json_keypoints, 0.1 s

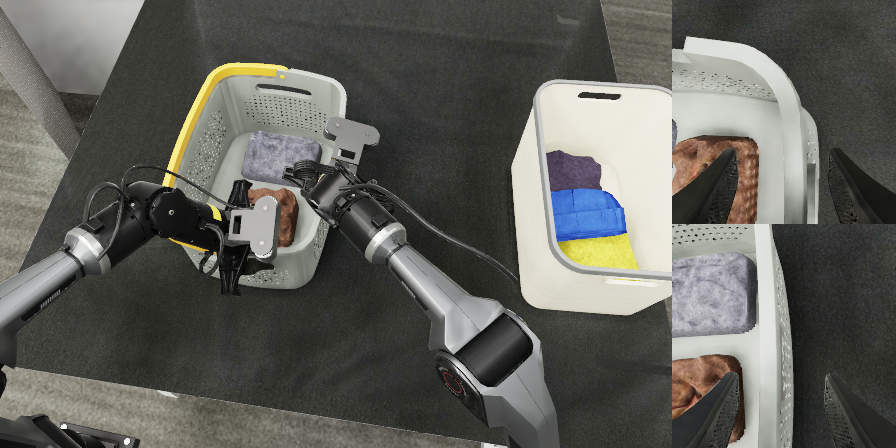R 455 -1 166, 58 8 -81, -9 -98 -17, 49. L 316 85 185, 23 -47 -85, -97 -5 -24, 50. Camera -15 -58 922, 46 6 -89, 12 -99 0
{"right": {"points": [384.8, -11.4, 263.2, 457.9, 32.6, 172.0, 451.5, -35.1, 160.3]}, "left": {"points": [288.2, 141.4, 287.3, 282.1, 83.7, 176.5, 350.2, 87.1, 193.2]}}

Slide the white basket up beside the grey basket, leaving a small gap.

{"right": {"points": [383.4, -15.4, 279.5, 456.3, 29.0, 188.2, 450.2, -39.5, 176.7]}, "left": {"points": [284.9, 140.4, 302.4, 278.6, 82.4, 191.8, 346.8, 86.2, 208.2]}}
